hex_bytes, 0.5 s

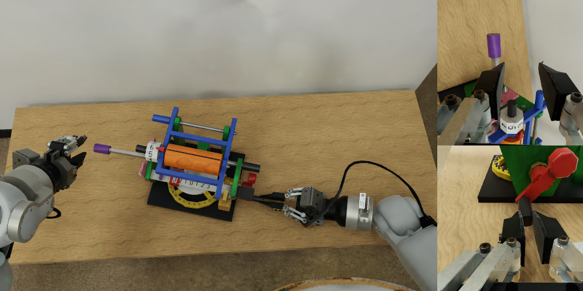R 107 967 294, -94 26 21, 21 -2 98, 14. L -277 789 352, 14 72 69, 14 -70 70, 36. Camera 1214, 0 91 41, 100 0 0

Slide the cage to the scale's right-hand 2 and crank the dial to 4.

80B7EF7FF8118037FDFFF7EF6CD9F37F7804804A13
